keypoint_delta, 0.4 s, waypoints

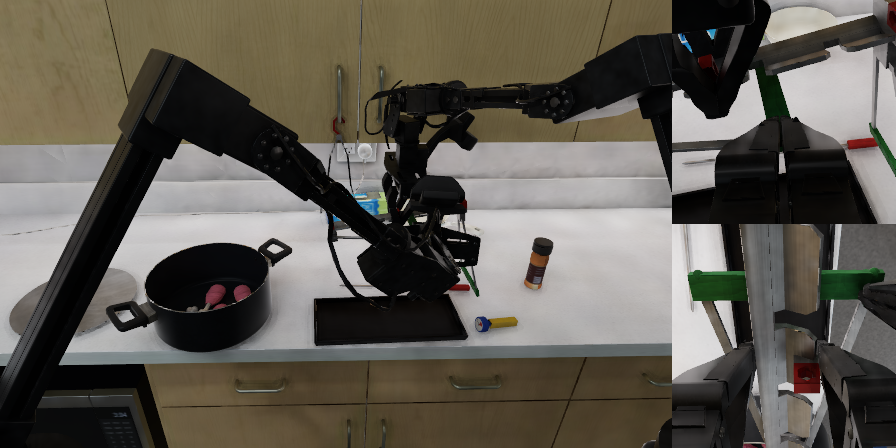R 107 347 668, 0 100 1, 5 1 -100, 33. L 142 349 620, 12 22 97, 99 2 -13, 0. Camera 591, 0 47 88, 100 0 0

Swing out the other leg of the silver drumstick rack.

R500500500501500467498500533 L495545512471509502471510497
